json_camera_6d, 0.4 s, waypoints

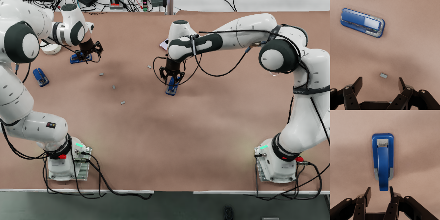R 28 -145 1233, -11 71 69, 95 27 -13, 45. L -414 -291 1273, 3 46 89, 86 -46 21, 80. Camera 1137, -1 -42 -91
{"right": {"position": [0.028, -0.145, 1.233], "rotation": [0.278, -0.646, 0.711, 0.954, 0.272, -0.126], "gripper": 0.045}, "left": {"position": [-0.414, -0.291, 1.273], "rotation": [-0.501, -0.759, 0.416, 0.865, -0.458, 0.207], "gripper": 0.080}}

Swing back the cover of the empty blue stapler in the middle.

{"right": {"position": [0.030, -0.144, 1.233], "rotation": [0.282, -0.649, 0.707, 0.953, 0.272, -0.131], "gripper": 0.045}, "left": {"position": [-0.371, -0.268, 1.261], "rotation": [-0.095, -0.865, 0.493, 0.995, -0.089, 0.036], "gripper": 0.080}}
